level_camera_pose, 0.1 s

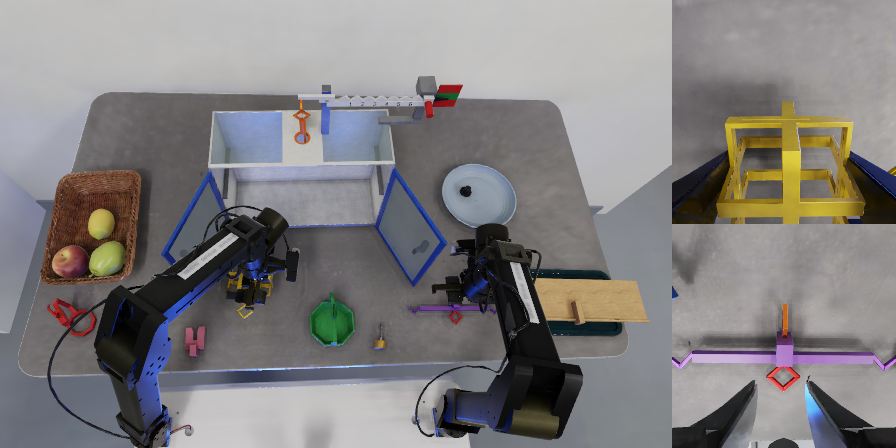R 325 914 247, 0 100 -2, 100 0 2, 31. L -131 935 290, -2 100 -1, -8 -2 -100, 70. Camera 1002, 4 91 42, 100 -5 0
R581729312500600498600500502031 L467734323498600499492498400070

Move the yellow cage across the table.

R581729312500600498600500502032 L467734326498600498461498408028
